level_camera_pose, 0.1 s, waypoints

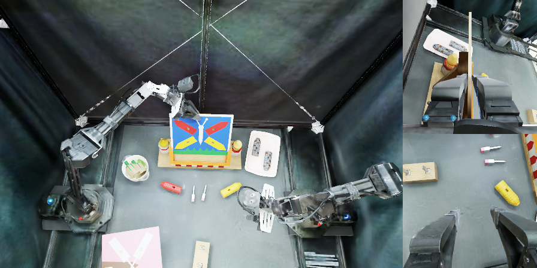R 187 990 180, -55 83 10, 19 0 98, 39. L 15 945 529, 84 49 -24, -2 -42 -91, 4. Camera 1244, 2 90 43, 100 -3 0
R547747295445583510519500598039 L504736382584549476498458409004

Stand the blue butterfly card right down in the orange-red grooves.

R546749295446583510520501598040 L504743378584548475497458409000
